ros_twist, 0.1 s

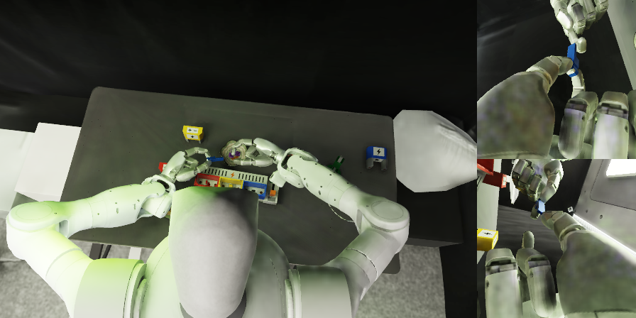R 433 -35 154, -29 95 -11, -88 -22 43, 24, tips -50 -74 198, -47 -105 197, -29 -73 101, -9 -77 96, 10 -85 87. L 420 47 165, 19 -98 -10, 88 21 -42, 9, tips -40 88 190, -42 105 191, -23 80 98, -2 81 92, 15 86 84. Camera 33 -36 1199, 35 -1 -94, 1 -100 1

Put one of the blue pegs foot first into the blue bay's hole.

right_twist: {linear: {x: -0.010, y: 0.015, z: 0.000}, angular: {x: 0.05, y: 0.02, z: 0.01}}
right_gripper: {position: 0.026}
right_thumb: {thumb_x: 0.000, thumb_y: 0.000, thumb_z: 0.000}
right_index: {index_x: 0.000, index_y: 0.000, index_z: 0.000}
right_middle: {middle_x: 0.000, middle_y: 0.000, middle_z: 0.000}
right_ring: {ring_x: 0.000, ring_y: 0.000, ring_z: 0.000}
right_little: {little_x: 0.000, little_y: 0.000, little_z: 0.000}
left_twist: {linear: {x: 0.002, y: -0.001, z: 0.003}, angular: {x: 0.00, y: 0.00, z: 0.00}}
left_gripper: {position: 0.000}
left_thumb: {thumb_x: 0.000, thumb_y: 0.000, thumb_z: 0.000}
left_index: {index_x: 0.000, index_y: 0.000, index_z: 0.000}
left_middle: {middle_x: 0.000, middle_y: 0.000, middle_z: 0.000}
left_ring: {ring_x: 0.000, ring_y: 0.000, ring_z: 0.000}
left_little: {little_x: 0.000, little_y: 0.000, little_z: 0.000}
